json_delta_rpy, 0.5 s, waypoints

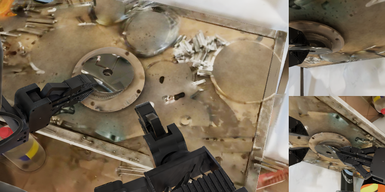R 285 -77 98, 61 53 -59, 45 39 81, 23. L 333 68 51, 78 -46 -43, 36 -22 91, 9. Camera 66 -184 700, 38 18 -91, 32 -94 -5

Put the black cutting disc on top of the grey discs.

{"right": {"position": {"x": 0.4, "y": 0.8, "z": -0.1}, "grip": 0.24}, "left": {"position": {"x": -28.2, "y": 16.5, "z": 6.9}, "rotation": {"roll": 5.7, "pitch": 9.5, "yaw": 0.5}, "grip": 0.23}}
